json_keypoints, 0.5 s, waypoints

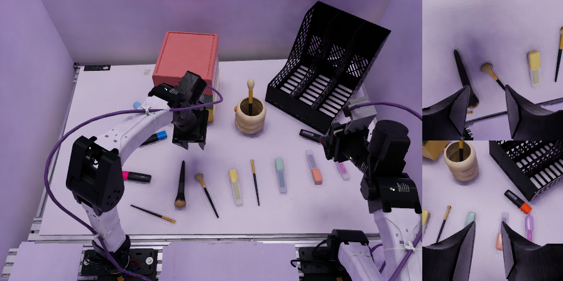R 254 -266 246, 89 28 -37, 29 -96 -2, 33. L 311 88 126, 24 -19 -95, -14 -98 16, 46. Camera -184 20 942, 53 2 -85, -1 -100 -3
{"right": {"points": [147.8, -298.9, 289.6, 246.7, -240.4, 246.3, 262.0, -290.7, 245.0]}, "left": {"points": [281.9, 110.9, 240.0, 306.1, 56.1, 130.9, 315.7, 120.6, 120.6]}}

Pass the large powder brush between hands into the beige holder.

{"right": {"points": [153.5, -300.8, 292.6, 254.3, -244.1, 251.2, 268.9, -295.0, 250.9]}, "left": {"points": [270.9, 136.9, 199.3, 266.4, 104.4, 78.7, 264.3, 173.8, 80.1]}}
